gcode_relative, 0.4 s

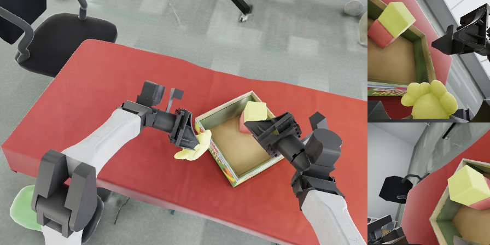R 516 -99 175, 74 61 -28, 11 -52 -85, 74. L 444 45 131, 10 -94 -31, -56 -32 77, 43. Camera 151 2 770, 49 14 -86, 28 -96 0

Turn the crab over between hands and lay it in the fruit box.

T1 G91 G1 X-22.1 Y3.6 Z-0.6 A12.2 B4.1 C2.6 S74.0
T2 G91 G1 X-1.4 Y-13.9 Z11.4 A-8.4 B11.2 C7.9 S0.0
